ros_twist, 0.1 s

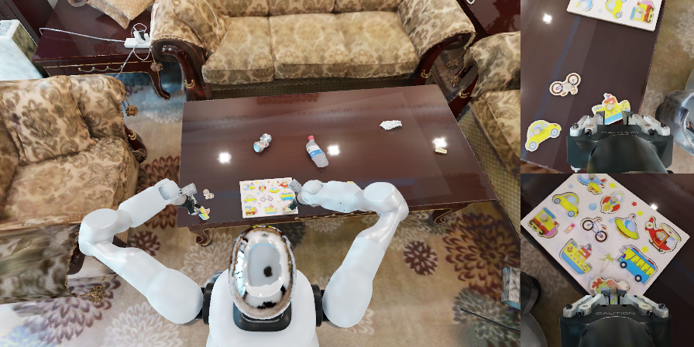R 518 -131 534, 20 24 -95, 76 -65 -1, 11. L 481 315 557, 12 -28 -95, -92 -39 0, 30. Camera -92 -2 1929, 50 2 -87, 2 -100 -1

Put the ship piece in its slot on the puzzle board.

right_twist: {linear: {x: -0.002, y: 0.003, z: -0.005}, angular: {x: 0.02, y: 0.00, z: -0.02}}
right_gripper: {position: 0.000}
left_twist: {linear: {x: -0.007, y: 0.031, z: -0.004}, angular: {x: 0.01, y: 0.01, z: 0.06}}
left_gripper: {position: 0.030}
